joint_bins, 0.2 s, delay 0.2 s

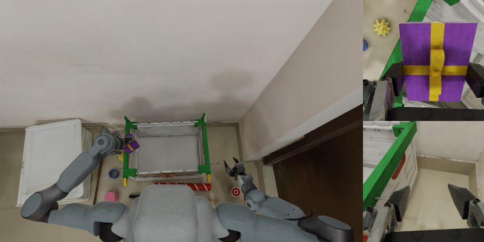R joints -22 -14 -79 127 62 25 15, 310 -333 331, 78 26 -57, 31 -95 0, 60. L joints 41 -17 -2 -123 -156 16 -75, 394 268 375, 27 -16 -95, 52 -80 28, 70. Camera 65 -25 1568, 37 -1 -93, 0 -100 2

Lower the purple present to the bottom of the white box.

128 128 128 128 128 128 128 152 115 112 147 135 134 125 122 159
